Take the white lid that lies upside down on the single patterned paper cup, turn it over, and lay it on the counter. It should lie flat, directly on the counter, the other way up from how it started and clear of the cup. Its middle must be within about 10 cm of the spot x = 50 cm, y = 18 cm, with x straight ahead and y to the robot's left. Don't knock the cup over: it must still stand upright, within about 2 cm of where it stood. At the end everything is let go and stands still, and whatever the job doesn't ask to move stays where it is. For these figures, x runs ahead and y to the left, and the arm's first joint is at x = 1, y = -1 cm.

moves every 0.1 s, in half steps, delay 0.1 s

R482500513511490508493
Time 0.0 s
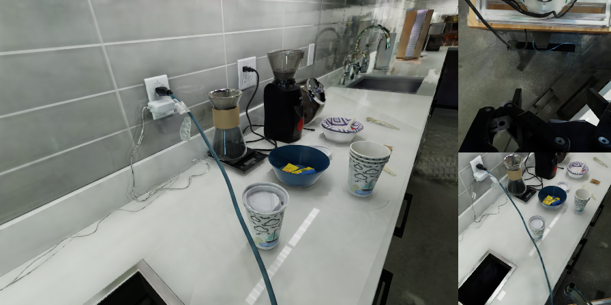C529 R603551293508596474400507496089e606460195

R465500525523482517493
R443502537532474524488
R429500539537470529493
R421498542539468531488
R418498544539468531494
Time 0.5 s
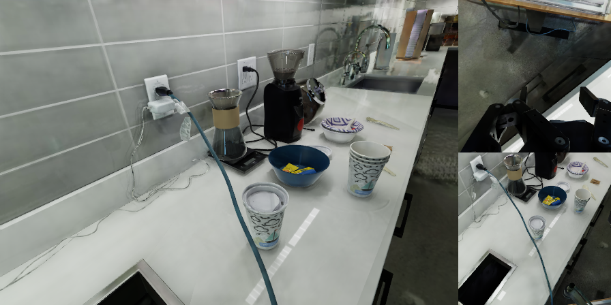C529 R596552300501599488401499485073e608461192

R440498529528476524500
R438500531527478522494
R433500538528476524493
R438500533526478523495
R432502536526478523493
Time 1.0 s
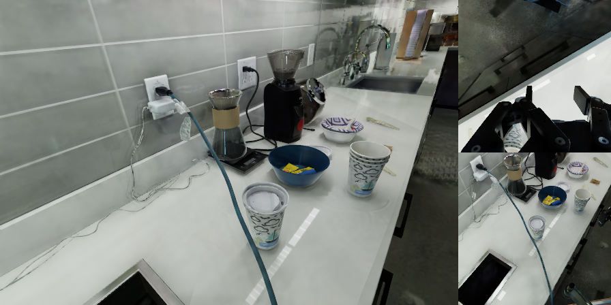C529 R583553309488599506406490468061e613462190

R429504541526476523493
R433504540523478521495
R430506545524476523493
R424510549526476523493
R428510549523478521495
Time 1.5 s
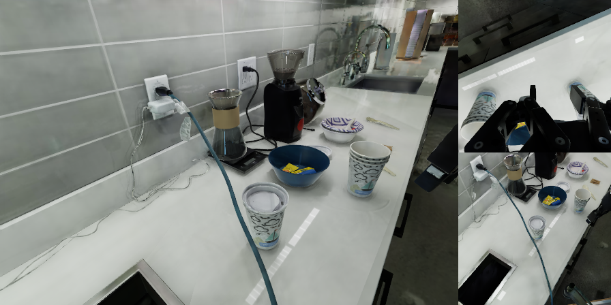C529 R570553316474595519413485454049e617461193

R426514549523478521493
R425514553525476521493
R431512550523478519493
R429516553523476519493
R425516555525476521493
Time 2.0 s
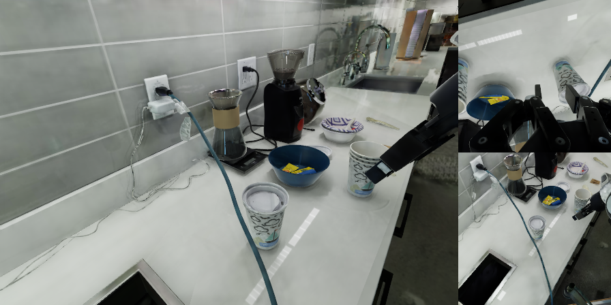C529 R556555325459587529422483440039e621458204

R433514554525478519495
R430514559525478519500
R426512563527476518500
R436510560524478515500
R438510562526478514500
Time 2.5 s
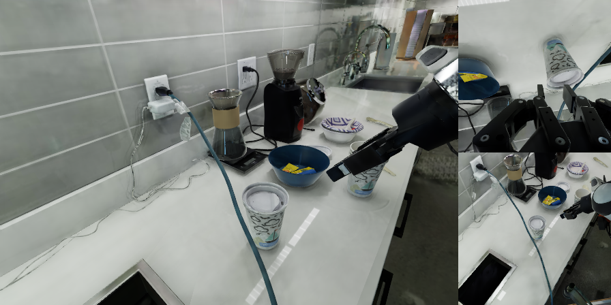C529 R543558332443575534434483427033e624456221

R453506551522484511500
R448504556526482512500
R457502551524486511500
R453502551526482512500
R451502550526482514500e426496535
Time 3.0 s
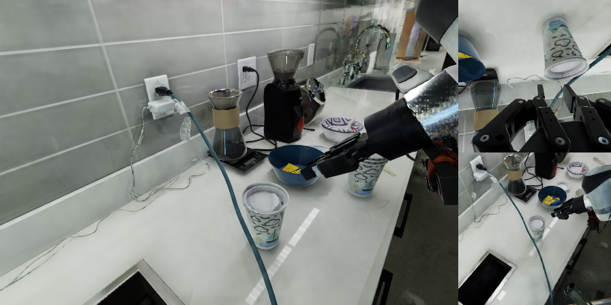C529 R534560339433565536443487419033e620456235

R455502549526482514500e421498530
R462502548522486511500
R470502545520486509500
R475502540520488509500
R481500535518490510500
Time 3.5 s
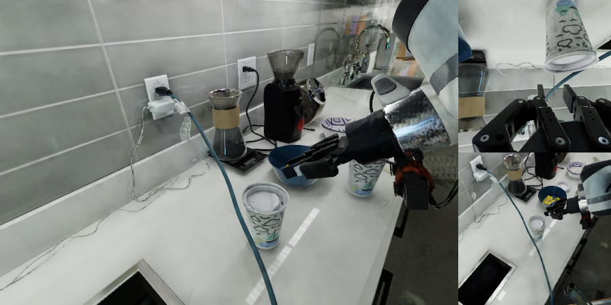C529 R526561343424555535453492412033e611456239

R485498533518492510500
R484498531516492510500
R484496531516492510500
R486496528515492508500
R492496525513494506500
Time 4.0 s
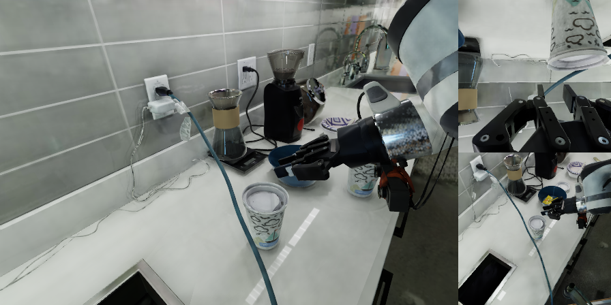C529 R522562346419548534459496409033e605456242

R497494521508498503500
R499494518507500503500
R500490516507500503500
R500490516507500503500
R502492514
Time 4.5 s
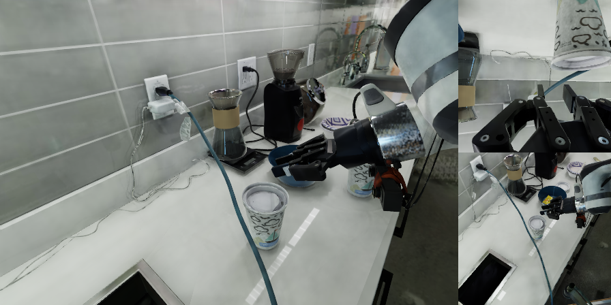C529 R522563347418546534460499408033e602456243

R501496510
R501498504
hold
hold
hold
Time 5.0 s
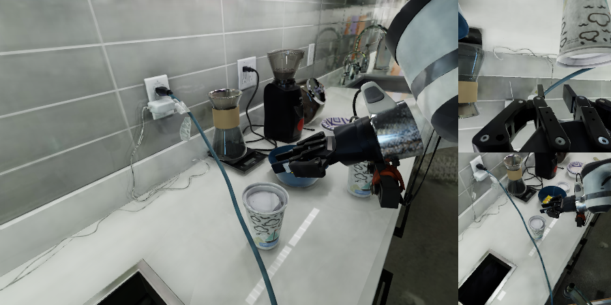C529 R522562349418545536460500408033e601457243

R492514497
R483526496
R477538497
R473546496
R475548498
R480546499
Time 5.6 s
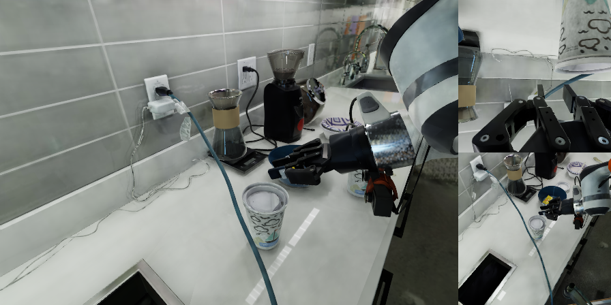C529 R520566349417544536460500408033e597457244

R486538500
R490528499
R492516499498500498467
R494508499498500498467
R493502497500500500470
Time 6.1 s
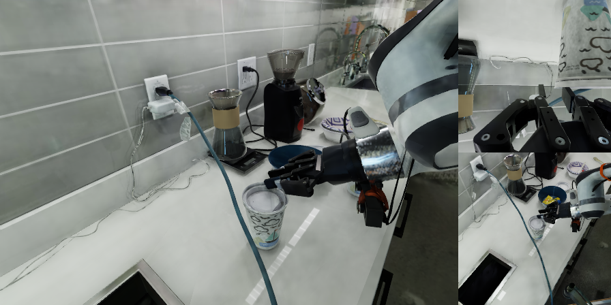C529 R518572349418545536460500408025e590459246

R495500497498500500479
R495500495498500500489
R495502495
R495502495
R497502496
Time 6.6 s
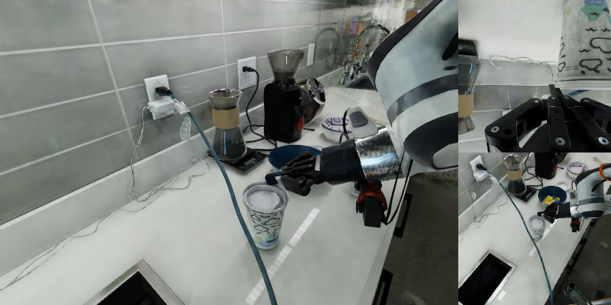C529 R518572349418544536460500408002e590459247

R497500496
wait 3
R500490498
R502478498
R502456500
R502434498
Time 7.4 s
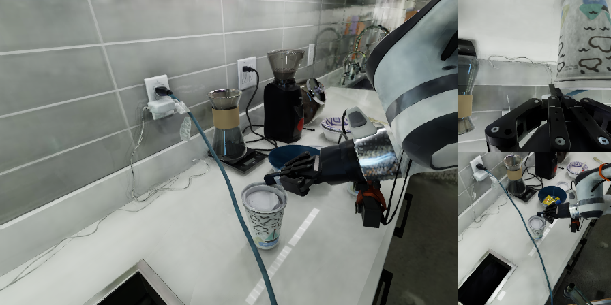C529 R517571349418545536460499408002e590459246

R504438497
R505452495
R507470493
R507486491
R506494489
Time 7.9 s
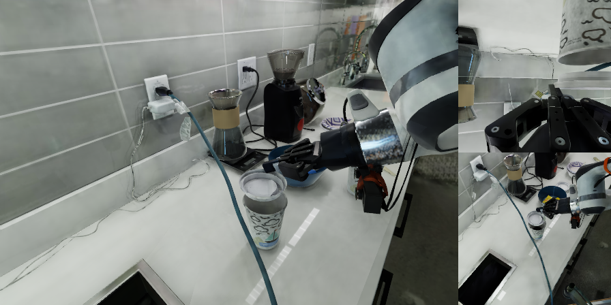C529 R517564350418544536459499409002e595458244

R506496489
R506494489
R505494491
R503494493
R501498496
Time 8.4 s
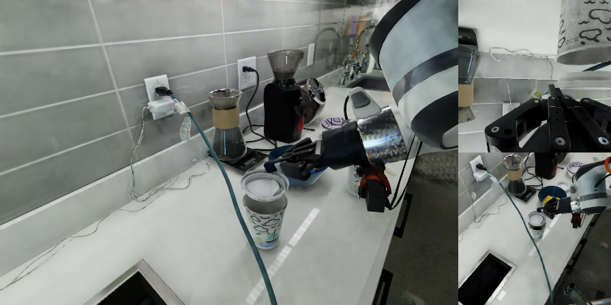C529 R517563349418545535460499408002e597457244

hold
hold
hold
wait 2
R521496493489508506499
R542490486478518513499
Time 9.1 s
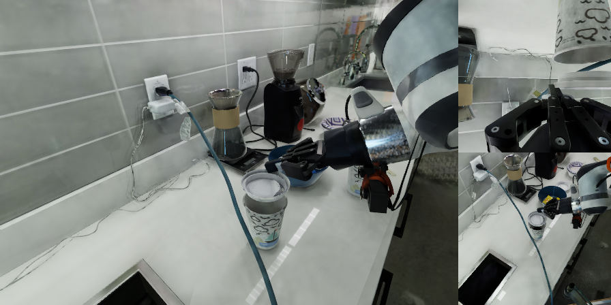C529 R518563348418545535460499408002e599457243

R569486474471524520499
R588480463467528525499
R578478466475522524499
R581478462475522526499
R583482460475522526499
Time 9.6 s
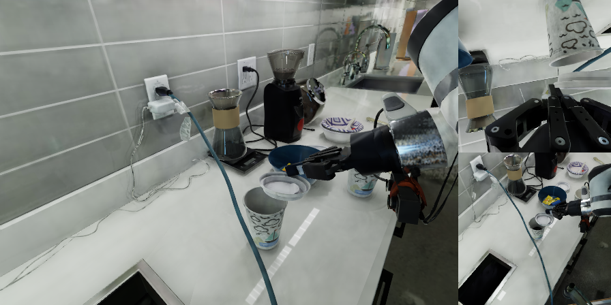C529 R529563345419544539448480417002e609456241

R577488463475520524499
R581494460473520524499
R585498459471522526499
R572500465477520524499e573510457
R570504468475522526499e563512459
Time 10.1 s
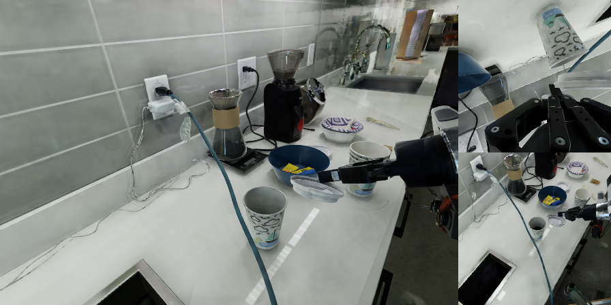C529 R543564338419541543442460429002e624457235

R568510470470524529499
R549506479442536545499
R529498488416546559499
R512490496399552567499
R502486502389554573499
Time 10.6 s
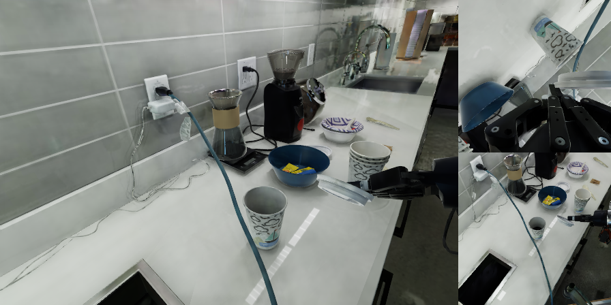C529 R553567333420539546442427462002e633458231

R501490504385554573499e516506500
R503492504381556572499e514506500
R505494505379556570499
R505496505379556570499
R505496505379558572499
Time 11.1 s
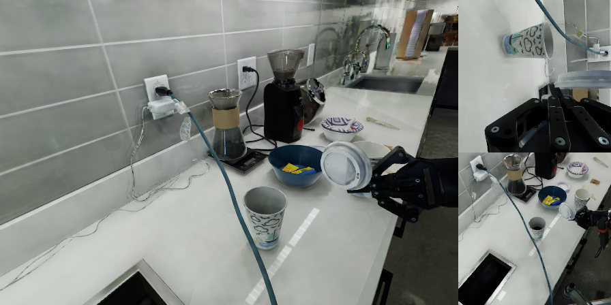C529 R552567333420538546482411541002e636460231

R505494507377558572499
R509516507402550563499
R513540506427542551499
R517566506447536540499e435484554
R517584506457532537499e381474572
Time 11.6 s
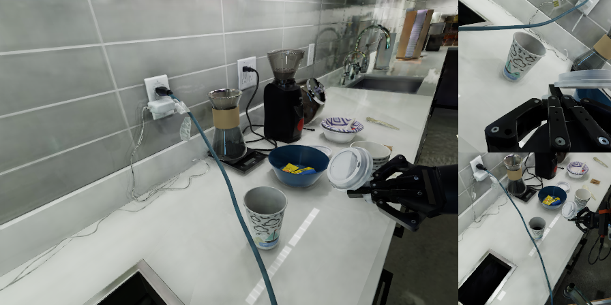C529 R553570332419536546528455585002e638461234

R518580512469526525499
R517586520472524518499
R514580526476522516499
R514578528479520511499
R516570530484514502499e200530550
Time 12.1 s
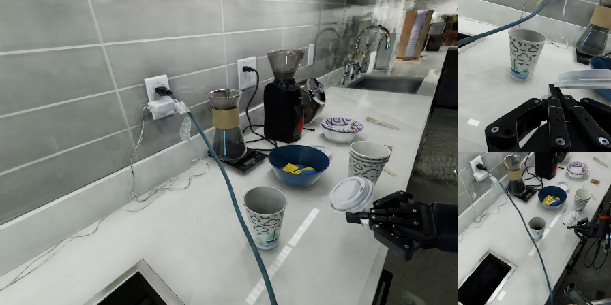C529 R553581329418528551548483586002e618458244

R522574525484512498499
R524568525484512502499
R524550529487514506499
R525534533491514509499
R521524533493514509499
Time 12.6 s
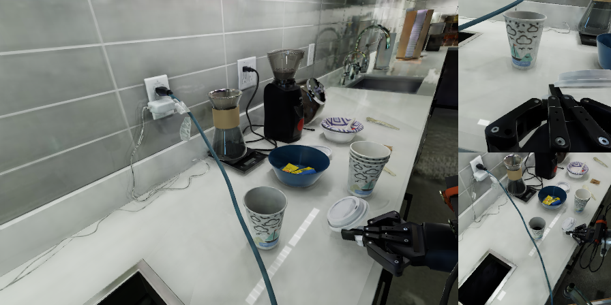C529 R553592329420532551552494585002e583462250

R517518534495514509499
R515514532497512508499
R513512533499510506499
R513512533501508504499e474526530
R513508533503508504499e480522527
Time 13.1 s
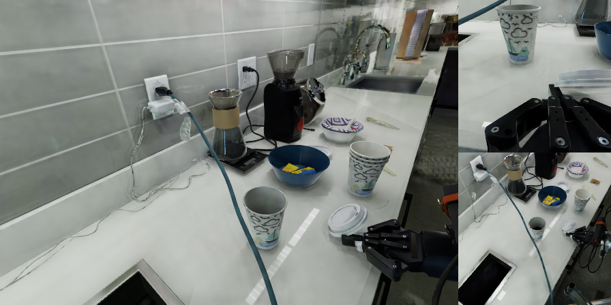C529 R553596329421532552555501584002e577466254

R513504533505508503499
R515500532505508503499
R514498530504506501499
R514498530504506501499
R512498529504506501499
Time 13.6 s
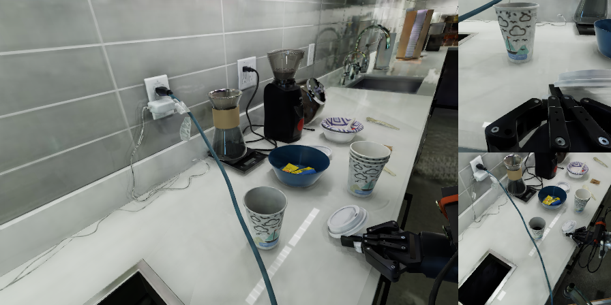C529 R554597329421531552555502583002e576467256

R512500525504506501499
R506502515
R503502508
hold
hold
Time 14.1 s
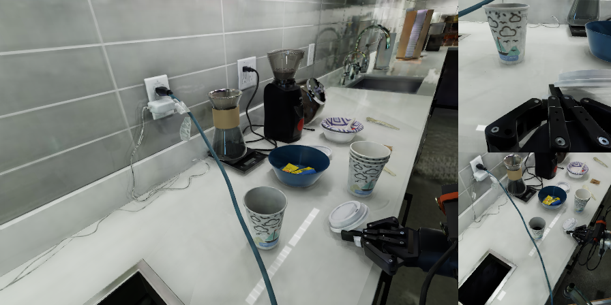C529 R555597333422530555558500582002e574469257

hold
hold
hold
hold
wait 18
R500500500500500500523
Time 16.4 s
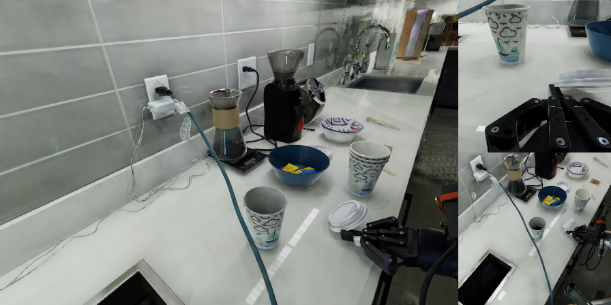C529 R555597333422529555558501582002e574469257

R500500500500500500523
R500500500500500500520
R500500500500500500511
hold
hold
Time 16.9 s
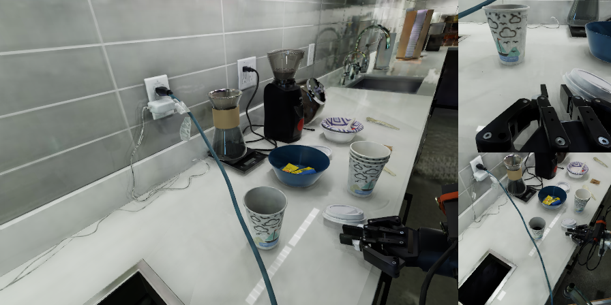C529 R555597333422529555558501582025e574469257

hold
hold
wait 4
R504508497495500491500
R506514497489500483500
R512512488488498484500
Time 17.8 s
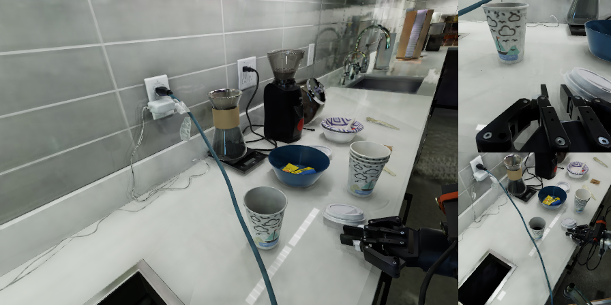C529 R556598333423532555558500581024e575468256

R516504482490498489500
R528498472491496493500
R540494466493498495500
R543474463491496491519e655442455
R541452462490496489519e802438426
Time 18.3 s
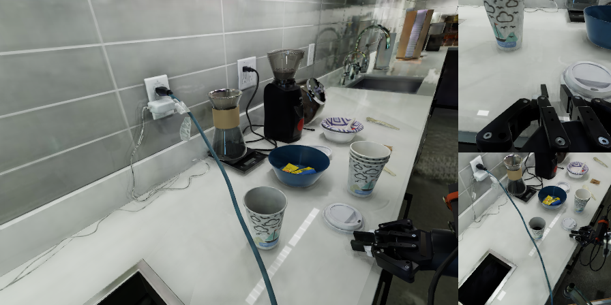C529 R562600330426541553559500581026e582464252

R528416470492496489540
R516380473495498493540e923502350
R492338485500496502540e898536329
R470330502510496515535e829550345
R457328522518498526527e757554366
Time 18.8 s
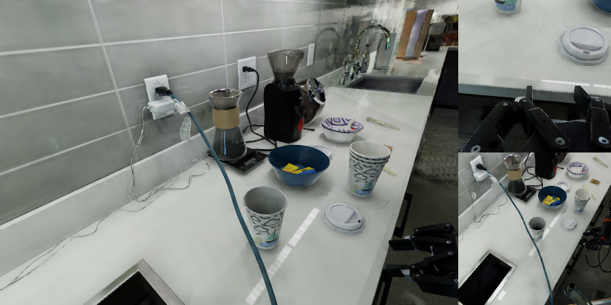C529 R573601321437564545558500581066e616457242

R454348533521500531518
R475360520515500520510
R495412505507498509500
R498446500
R500472502
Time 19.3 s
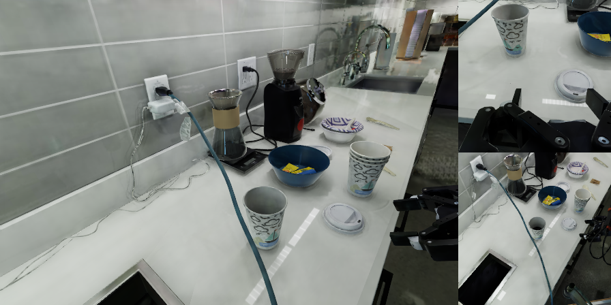C529 R567579324431554549558501581089e647464226

R504490499
R506498501
R507500503
R507500503
R505500503
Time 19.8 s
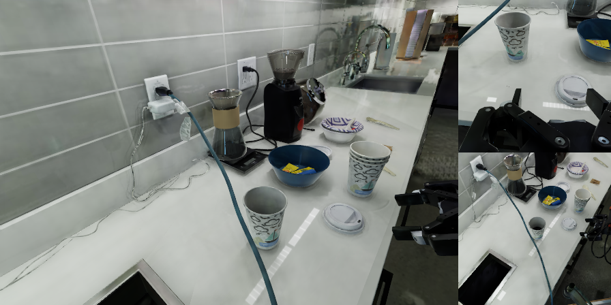C529 R567576324430552549557501582089e651467223

R502502502
hold
R500504500
R500504500
R500504502
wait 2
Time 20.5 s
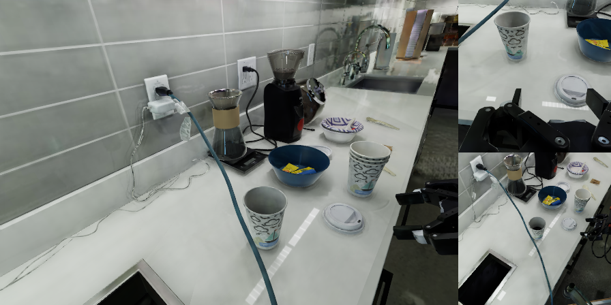C529 R568576324430553549557500582089e650466222

hold
hold
R498498502
R498496502
R498496502
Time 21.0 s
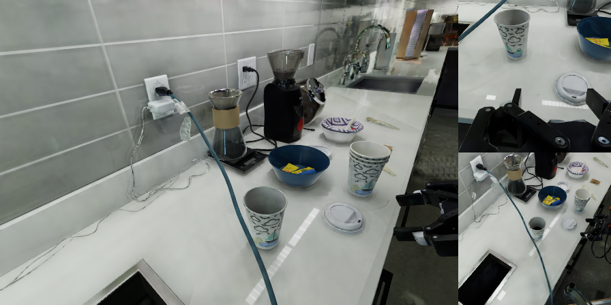C529 R568577324431554548557500582089e650466223

R498496502
R498496502
R498498502
hold
hold
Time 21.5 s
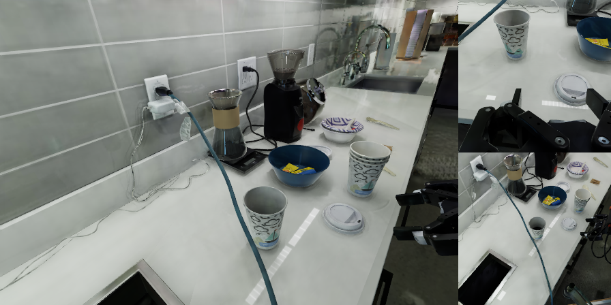C529 R568576324431553548557500582089e650466223

hold
hold
hold
hold
